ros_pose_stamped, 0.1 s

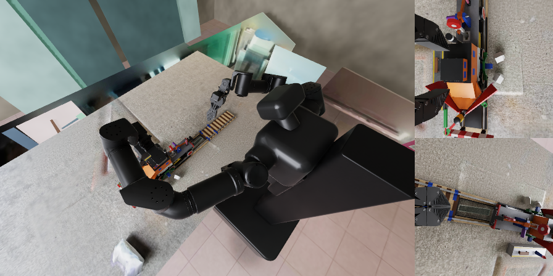R 420 4 165, 0 50 -87, 96 23 13, 0. L 410 430 235, 17 -1 -99, 0 100 -1, 71. Camera -38 468 996, 38 -36 -85, -70 -71 -1
right_pose: {position: {x: 0.4203, y: 0.0036, z: 0.1651}, orientation: {x: -0.586, y: -0.767, z: -0.207, w: 0.157}}
right_gripper: {position: 0.0000}
left_pose: {position: {x: 0.4101, y: 0.4298, z: 0.2351}, orientation: {x: 0.000, y: 0.996, z: -0.005, w: 0.085}}
left_gripper: {position: 0.0713}

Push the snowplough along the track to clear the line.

right_pose: {position: {x: 0.4205, y: 0.0037, z: 0.1650}, orientation: {x: -0.586, y: -0.767, z: -0.207, w: 0.157}}
left_pose: {position: {x: 0.4106, y: 0.4304, z: 0.2381}, orientation: {x: 0.000, y: 0.996, z: -0.003, w: 0.087}}
left_gripper: {position: 0.0714}
